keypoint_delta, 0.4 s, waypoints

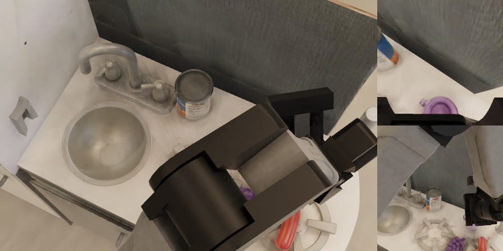R 159 844 291, -12 70 70, 99 1 16, 47. Camera 883, 0 93 37, 100 0 0

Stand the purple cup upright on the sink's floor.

R482466498510500503499500498
